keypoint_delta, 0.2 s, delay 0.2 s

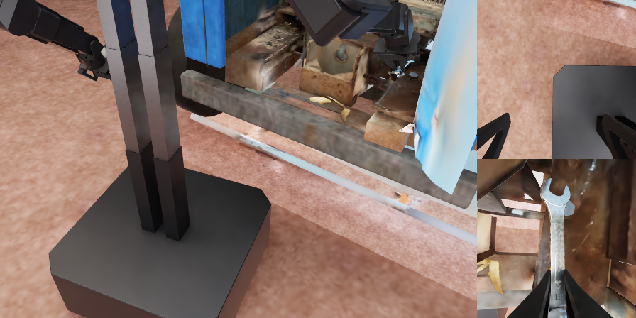R 433 564 1056, 37 90 23, 85 -23 -48, 15. L -438 739 1292, 14 92 36, 93 0 -37, 99. Base. Camera 561, 0 64 77, 100 0 0

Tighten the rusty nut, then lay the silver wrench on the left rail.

R468464480506495502483501521 L500500500 B500500500
